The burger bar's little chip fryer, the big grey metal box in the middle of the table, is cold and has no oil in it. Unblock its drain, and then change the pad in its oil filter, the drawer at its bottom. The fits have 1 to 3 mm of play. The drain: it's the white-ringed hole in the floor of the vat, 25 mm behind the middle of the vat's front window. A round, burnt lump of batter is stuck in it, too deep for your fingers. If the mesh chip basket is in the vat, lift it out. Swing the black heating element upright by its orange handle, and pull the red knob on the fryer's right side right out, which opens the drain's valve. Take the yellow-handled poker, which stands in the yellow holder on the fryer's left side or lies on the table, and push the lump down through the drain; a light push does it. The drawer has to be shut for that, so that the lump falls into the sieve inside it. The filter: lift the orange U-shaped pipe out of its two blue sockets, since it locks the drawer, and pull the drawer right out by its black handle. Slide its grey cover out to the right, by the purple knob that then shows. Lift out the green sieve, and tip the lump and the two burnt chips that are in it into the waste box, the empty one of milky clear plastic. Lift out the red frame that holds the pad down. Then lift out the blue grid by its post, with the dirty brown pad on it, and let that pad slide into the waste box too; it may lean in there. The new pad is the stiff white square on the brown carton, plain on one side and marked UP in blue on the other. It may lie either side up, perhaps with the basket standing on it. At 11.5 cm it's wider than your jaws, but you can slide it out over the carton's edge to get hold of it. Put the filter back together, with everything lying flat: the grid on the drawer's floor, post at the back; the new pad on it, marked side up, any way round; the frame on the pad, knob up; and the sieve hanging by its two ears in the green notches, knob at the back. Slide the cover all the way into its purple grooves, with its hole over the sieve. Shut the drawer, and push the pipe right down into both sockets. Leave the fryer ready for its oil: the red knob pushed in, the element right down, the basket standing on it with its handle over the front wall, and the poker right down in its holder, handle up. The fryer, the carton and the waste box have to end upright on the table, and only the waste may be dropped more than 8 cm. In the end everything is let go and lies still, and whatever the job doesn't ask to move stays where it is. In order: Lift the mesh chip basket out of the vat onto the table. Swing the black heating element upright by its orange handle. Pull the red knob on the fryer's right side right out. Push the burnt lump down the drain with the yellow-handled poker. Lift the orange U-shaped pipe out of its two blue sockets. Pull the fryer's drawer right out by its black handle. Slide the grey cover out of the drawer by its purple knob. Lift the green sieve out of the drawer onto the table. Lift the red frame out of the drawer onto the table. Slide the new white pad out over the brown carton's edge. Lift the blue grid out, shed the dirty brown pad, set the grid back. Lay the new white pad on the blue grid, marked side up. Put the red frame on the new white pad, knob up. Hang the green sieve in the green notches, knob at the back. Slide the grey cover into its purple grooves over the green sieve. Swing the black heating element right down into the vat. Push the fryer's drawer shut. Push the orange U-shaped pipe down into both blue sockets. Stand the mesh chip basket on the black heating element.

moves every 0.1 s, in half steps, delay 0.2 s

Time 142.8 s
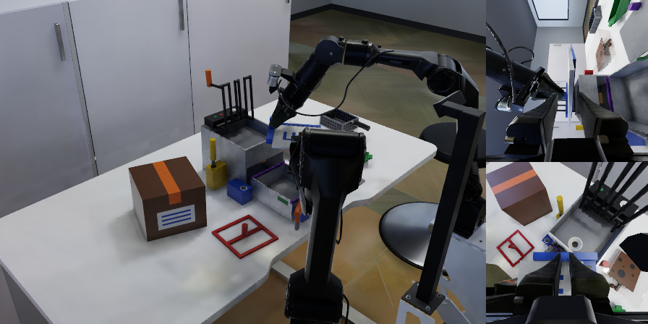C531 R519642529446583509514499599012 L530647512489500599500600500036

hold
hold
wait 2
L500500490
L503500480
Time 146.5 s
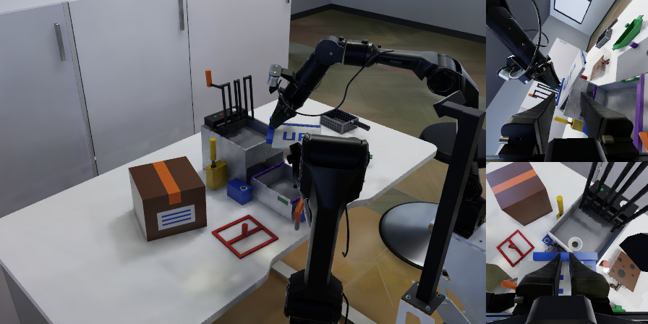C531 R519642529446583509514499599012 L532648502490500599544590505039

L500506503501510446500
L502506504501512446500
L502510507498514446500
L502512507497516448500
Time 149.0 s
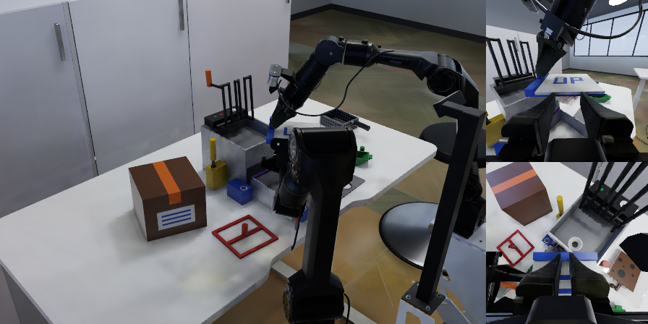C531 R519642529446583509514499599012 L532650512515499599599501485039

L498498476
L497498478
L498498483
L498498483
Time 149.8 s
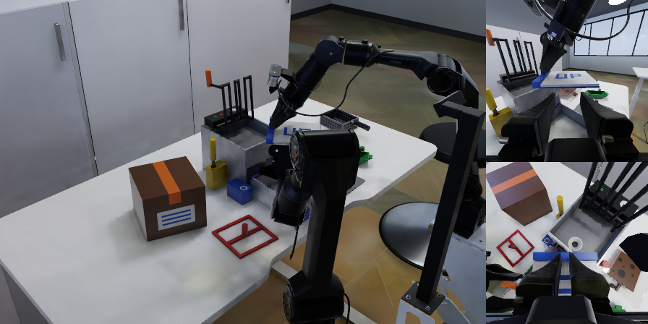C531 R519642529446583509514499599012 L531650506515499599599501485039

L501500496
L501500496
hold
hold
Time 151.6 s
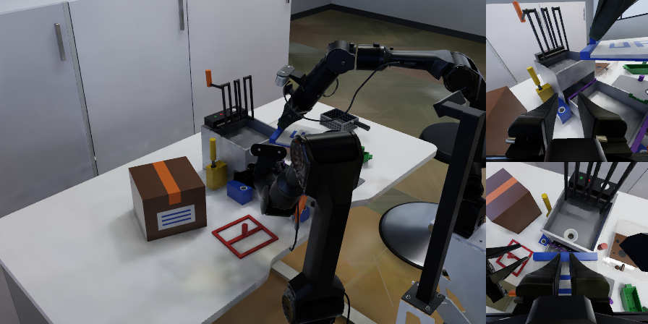C531 R524642528447582522542502591012 L508660505485526595597520510031

R494526501502534511490 L434528478468478509500
R484548498502540514490 L428532469461478508500
R475564494501542516490 L432536461457480508500
R475556494502528511490 L453526473468486503500
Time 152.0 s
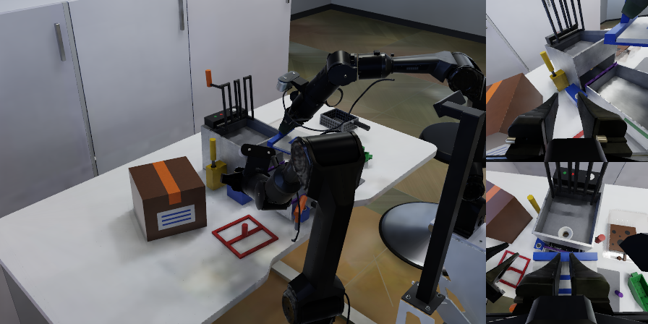C531 R525646528449580532558504581012 L498665501473540588595528517031

R479558492502520511490 L461526466466488499500
R480556490503514510490 L464528458461488496500
R483550492501510508490 L469530447454492491500
R488542496502506504490 L479532442451496486500
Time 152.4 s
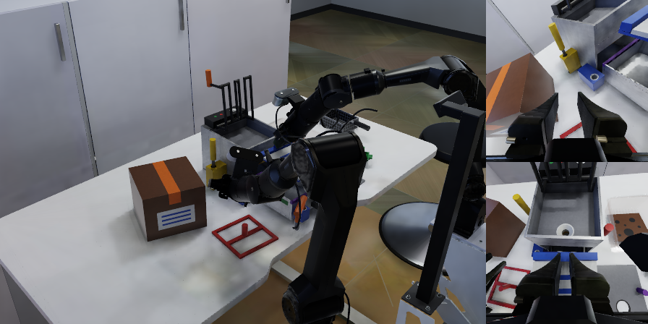C531 R522656527451577541571508570012 L490671495465556575592534518031

R494524495 L497528440453502480500
R497512498 L511524441454508475500
R498504499 L532514447460514470500
L543506450465518466500
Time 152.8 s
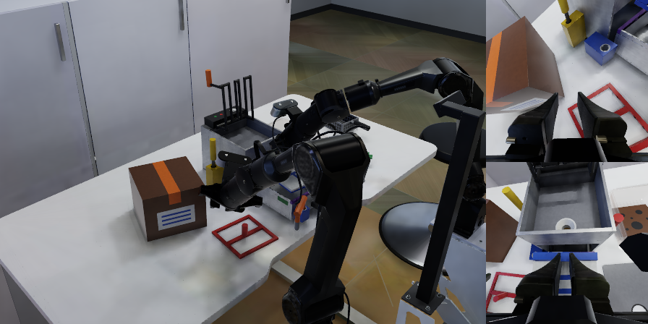C531 R520662526451576543574510567012 L487676485468576557594531512031

R498504499 L537500468476514475500
R498504499 L538494476484516478500
R500504500 L538490483488516479500
L536486485491516478500
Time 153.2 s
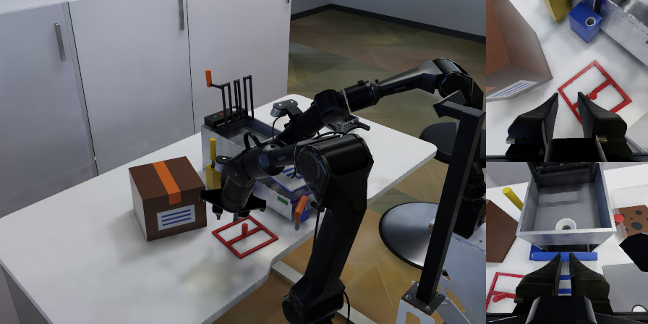C531 R520662526451575543574510567012 L492677476484588544598518501031

L534486488492516481500
L530486493495514484500
L526486495495512486500
L525486496497512488500
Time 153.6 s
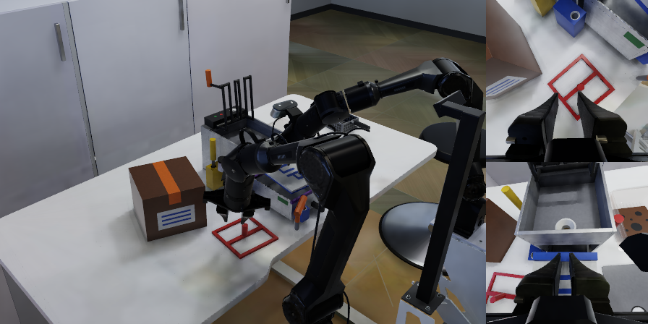C531 R520662526451575544573509567012 L496675473495592540599508494031

L525486496497510488500
L524486498500510487500
L521488498500508490500
L516490502500508493500
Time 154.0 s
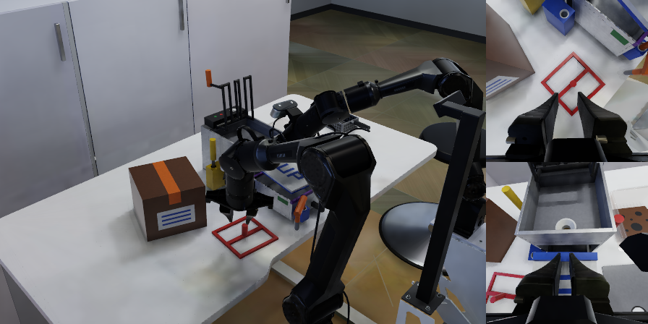C531 R520662526451575544573509567012 L499674472502593538599502489031

L512492504499506494500
L509492504501504496500
L506492505
L506494505
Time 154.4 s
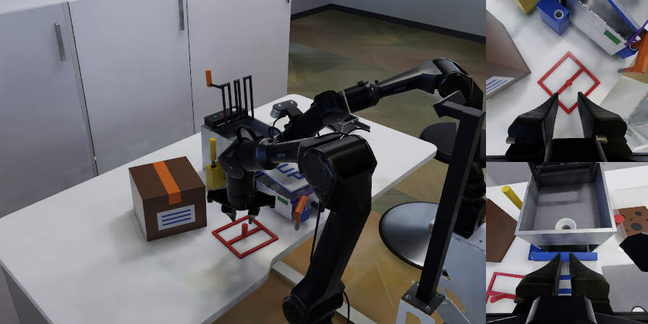C531 R520662526451575544573509567012 L500674471505593537599500487031

L508494503
L508496503
L506498502
L502498501
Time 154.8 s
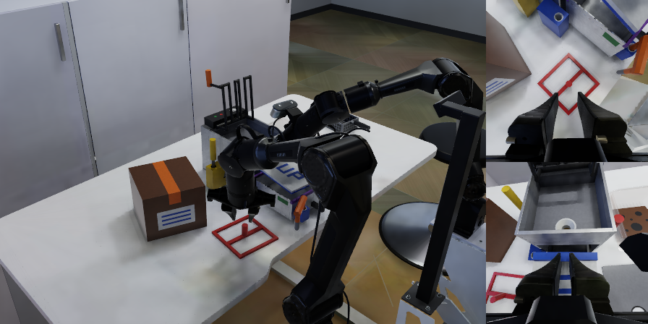C531 R520662526451575544573509567012 L501673472505592538599500487031

hold
hold
hold
hold
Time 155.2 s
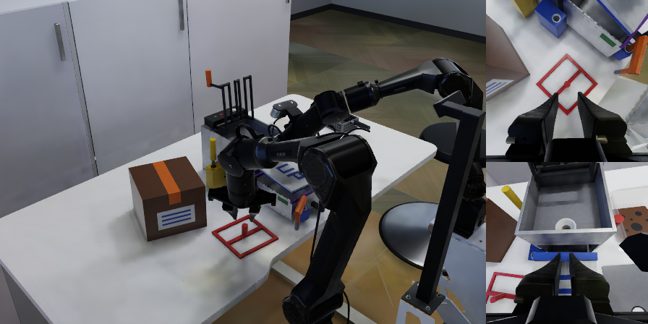C531 R520662526451575544573509567012 L501673472507592538599499486031

R498500499
R496502499
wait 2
R497496500
R497494500
R498500499499500504490
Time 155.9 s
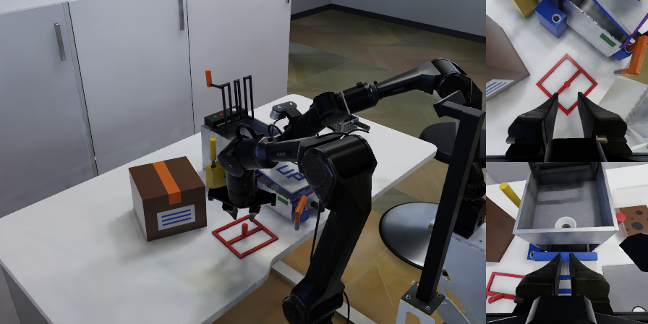C531 R520663526451576544574509567012 L501672472507592538599499486031

R498504499501500506490
R501510498502498507490
R503512500502498507490
R503508500
hold
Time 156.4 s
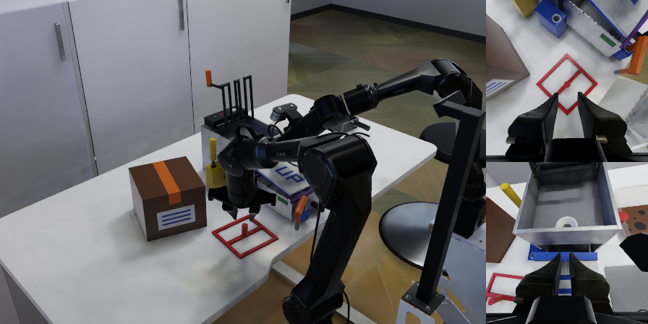C531 R520664526449574544573510567012 L501672472507592538599499486031

R506494502
R511494506
R511494506
R509492504
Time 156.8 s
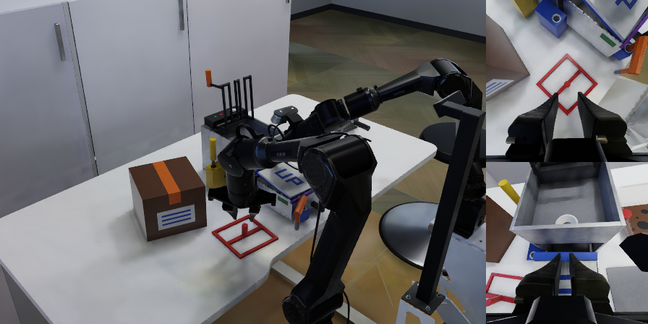C531 R520666525448573544573511568012 L501672472507592538599499486031

R505496504505502496490
R503502502512504491490
R503504502512504491490
R502508501511506488490
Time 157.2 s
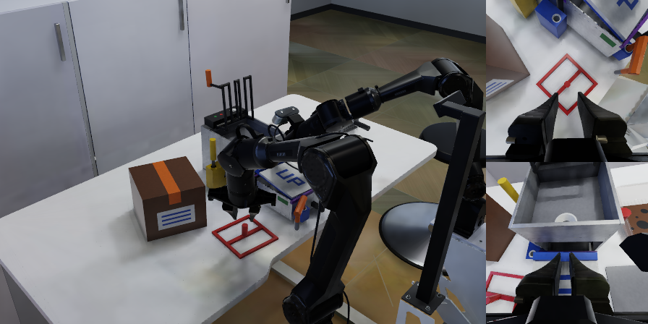C531 R520666525448573544572510568012 L501672472507592538599499486031

R500510503512506487490
R502506504508504489490
R503502502505504494490
R508502499
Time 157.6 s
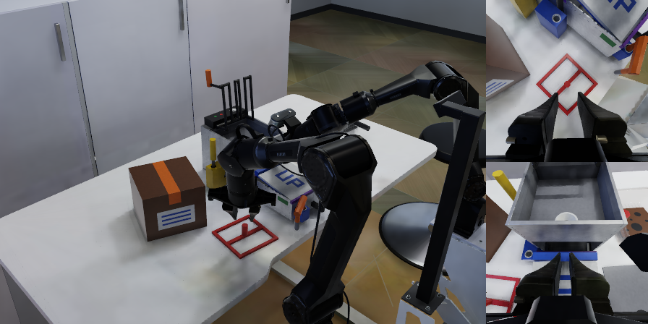C531 R520667525453573550574502567012 L501672472507592538599499486031

R512500494
R510500493
R511500496
R510498497
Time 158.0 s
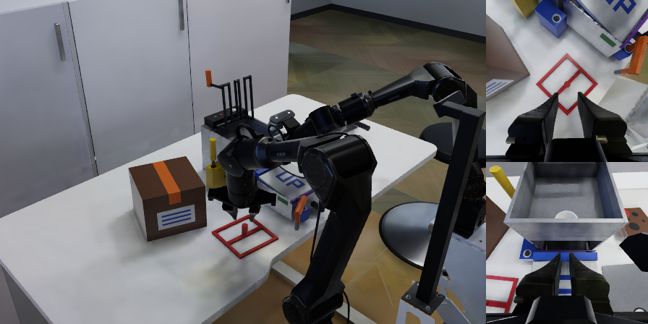C531 R520667525455573551574500567012 L501672472507592538599499486031

R506504499498500496490
R504510501495500494490
R504512501495500494490
R502514501492500491490
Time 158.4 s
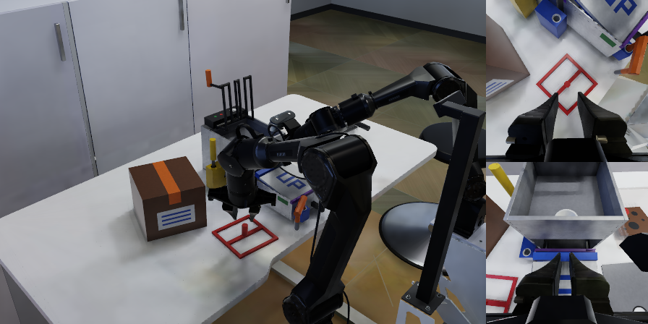C531 R520668524455574551574499567012 L501672472507592538599499486031

R502518501490500490490
R502518501492500491490
R502520501492502491490
R500520500492500491490
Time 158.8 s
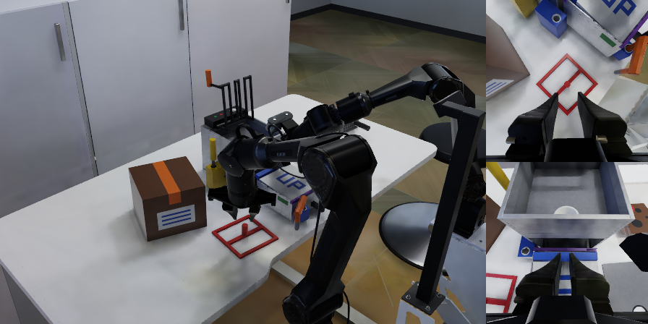C531 R520669525457577548574499567012 L501672472507592538599499486031

R500518500493500492490
R500518500492500494490
R499518502494500495490
R499518502494500495490
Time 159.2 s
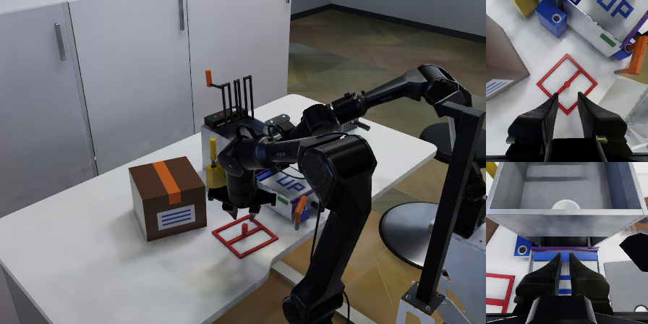C531 R520672525460580545574499567012 L501672472507592538599499486031

R499518502495500496490
R500518500
R500516500
R500518500497500498490
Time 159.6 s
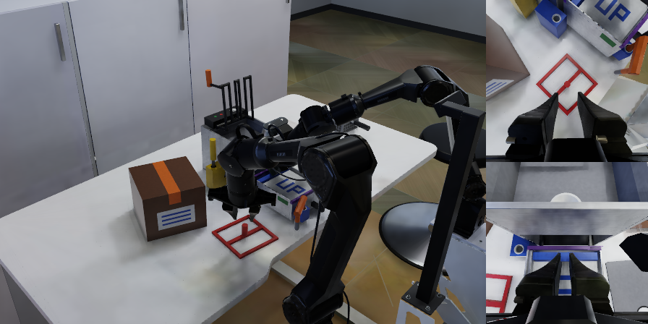C531 R520675525462582543575499567012 L501672472507592538599499486031

R500520500
R500520500
R500520500
R501522498497500498490
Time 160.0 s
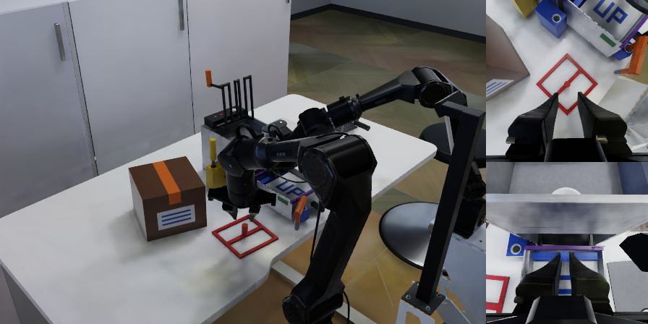C531 R519677525463582543574499567012 L501672472507592538599499486031

R501520498
R501520498
R501522498496500499490
R501520498
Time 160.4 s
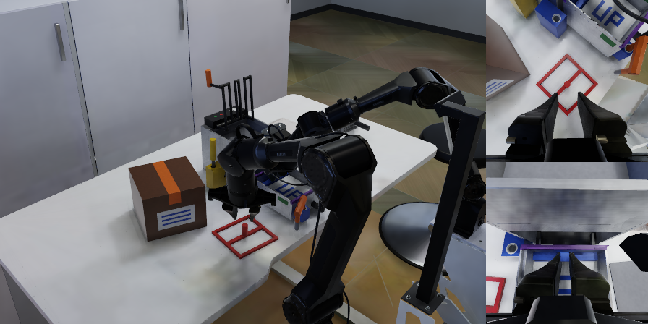C531 R519679525464583543574498567012 L501672472507592538599499486031

R501514498
R501510498
R501506498
R501506498
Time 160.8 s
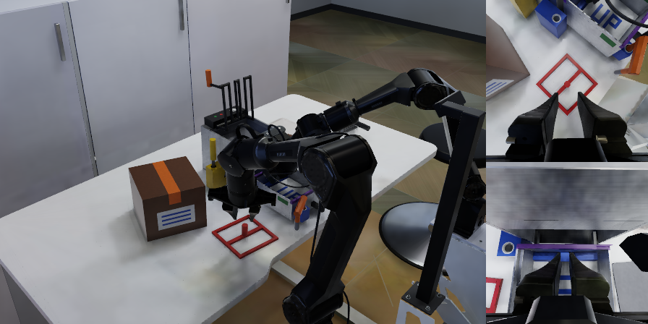C531 R519681525464583542574499567012 L501672472507592538599499486031

R501506498
R501506498
R501506498
R501504498
R501504498
R501504498
R501504498
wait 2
R501502498498500499519 L500522510
R501502498498500499519 L503544520
R505472496501500498515 L502562527
R512442497 L506570529
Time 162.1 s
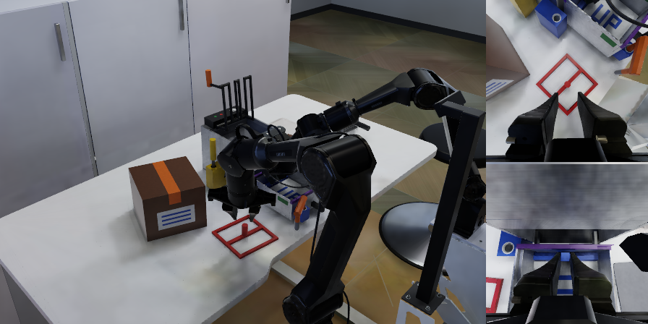C531 R519681525463584541574500567021 L501674472507592538599498487031

R519416502 L505560524
R521396506502500497500 L503548520
R520412507 L503534512
R533446532500500493500 L502522507
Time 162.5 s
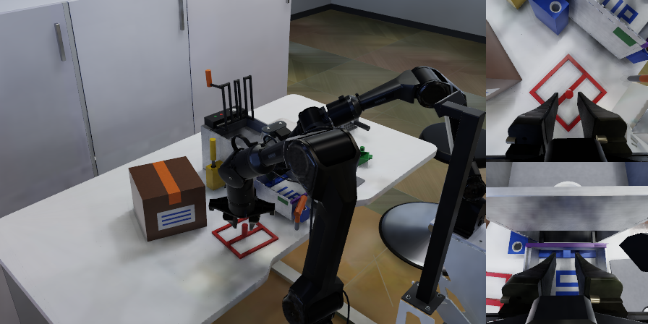C531 R520675524463584540574500567030 L501683477507592538599498487031

R546474559501502488500 L504512501
R554488578501504486500 L506508499
R563496579499502484500 L506508499
R567500577499502484500 L504508498
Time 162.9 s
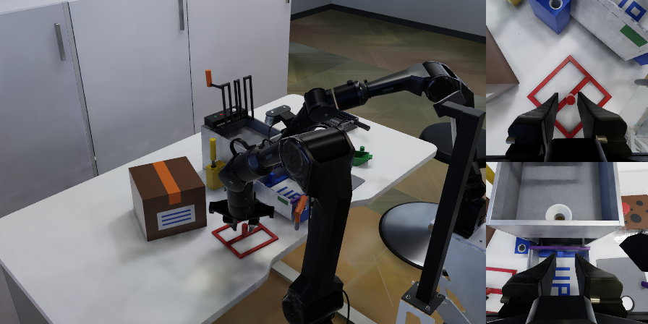C531 R523667528465585539574500567030 L501685478507592538599498487031

R568500573498500486500 L504508498
R567498570497500488500 L504506498
R569496569496498489500 L503504500
R568496566497498490500
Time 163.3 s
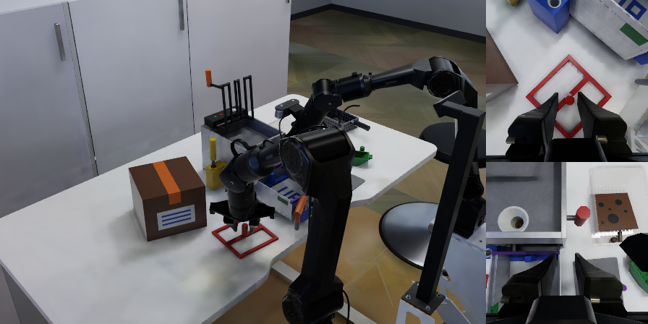C531 R533669541473588538575495566030 L501686478506592538599499487031

R569496561496498492500
R571498558495498494500
R573498557495498494500
R575496553496498495500 L500500500500500500477
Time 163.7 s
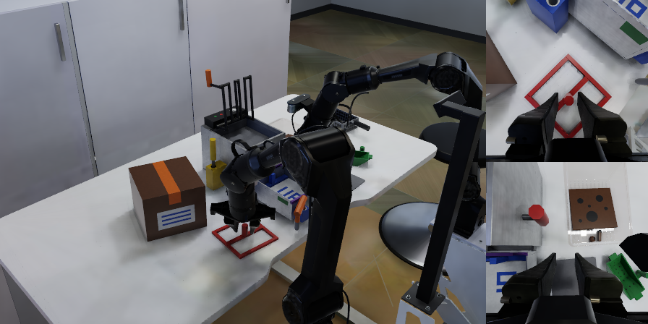C531 R544670551477591535575494566030 L502686478506592538599499487031

R576496552498498496500 L500500500500500500477
R577496550497498498500 L500500500500500500488
R580496547 L500500500500500500494
R582496541496498499500 L500500500500500500494
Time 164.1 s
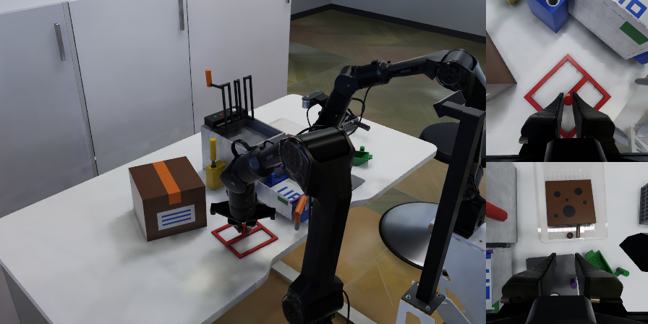C531 R556671560480593532575494566030 L502686478506592538599499487014

R581496538 L500500500500500500494
R584494535497498500500 L500484500
R585494533 L500466500
R580494527499498502500 L502454501
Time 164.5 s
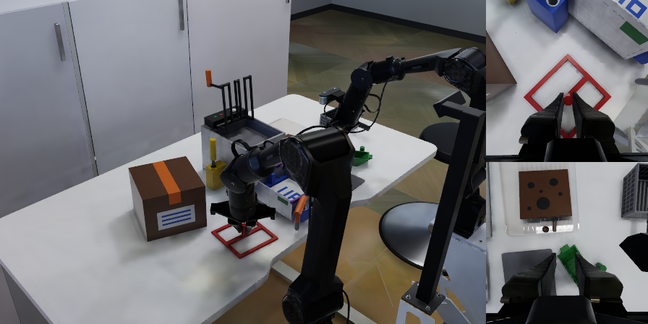C531 R569672567480594529575495566030 L502686478506592538599499487014

R573494522500498503500 L508436523
R571496518500500503500 L515426544
R555494513 L515434544
R543492510 L520436547502498501490
